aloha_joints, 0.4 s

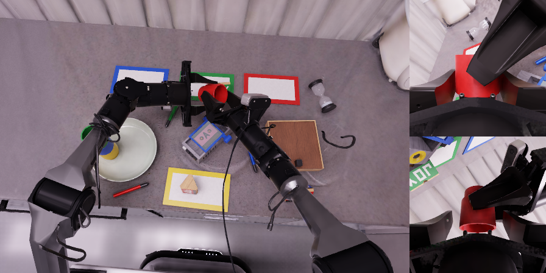R joints 21 108 -66 -30 -33 61, 493 -45 161, 80 59 -15, -40 70 59, 80. L joints -16 132 -114 -73 55 -58, 503 -30 152, 25 -90 -35, -86 -5 -50, 54. Camera 152 -26 762, 35 1 -94, 5 -100 1
[-0.279, 2.295, -1.998, -1.268, 0.961, -1.011, 0.63, 0.374, 1.889, -1.160, -0.524, -0.570, 1.072, 0.94]

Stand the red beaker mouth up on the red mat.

[-0.279, 2.295, -1.998, -1.268, 0.961, -1.011, 0.15, 0.375, 1.895, -1.177, -0.513, -0.555, 1.070, 0.93]
